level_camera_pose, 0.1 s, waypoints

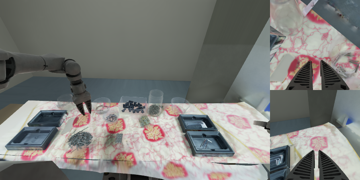R 594 420 352, 28 65 71, 93 0 -36, 12. L -332 542 546, 1 100 0, 79 -1 61, 29. Base. Camera 557, 0 54 84, 100 0 0
R649605338528565571593500464012 L417635387501600500579499561029 B500500500

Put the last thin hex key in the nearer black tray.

R649605338527565571593500464013 L417635386500600501579499561023
